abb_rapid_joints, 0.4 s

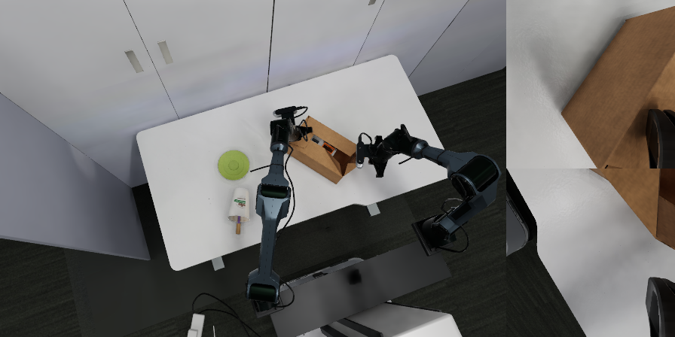R joints 17 101 -52 0 43 -50, 283 -211 181, 2 1 -100, 93 -38 1, 0. L joints -27 150 -126 -20 55 -4, 482 -7 127, 10 -40 -91, -23 -90 37, 0. Camera 48 321 1455, 26 -9 -96, -32 -95 0
T_ROB_R: MoveAbsJ [17.2,101.2,-52.3,0.0,42.5,-49.6], vmax, fine, tool0;
T_ROB_R: g_MoveTo 0.0;
T_ROB_L: MoveAbsJ [-26.9,149.7,-126.4,-20.3,54.7,-3.8], vmax, fine, tool0;
T_ROB_L: g_MoveTo 0.0;

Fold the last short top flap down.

T_ROB_R: MoveAbsJ [18.7,107.5,-56.4,-0.9,40.6,-47.6], vmax, fine, tool0;
T_ROB_L: MoveAbsJ [-26.8,150.3,-126.3,-19.5,54.3,-4.3], vmax, fine, tool0;
